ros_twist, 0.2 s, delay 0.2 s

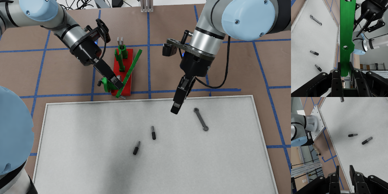R 391 -78 225, -61 35 -71, 61 -35 -71, 25. L 479 92 211, -67 -67 -32, -36 -8 93, 20. Camera 176 -4 792, 41 2 -91, -2 -100 -4

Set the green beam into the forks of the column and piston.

right_twist: {linear: {x: 0.000, y: 0.000, z: 0.000}, angular: {x: 0.00, y: 0.00, z: 0.00}}
right_gripper: {position: 0.025}
left_twist: {linear: {x: 0.133, y: 0.042, z: -0.030}, angular: {x: -0.11, y: 0.65, z: 0.48}}
left_gripper: {position: 0.000}
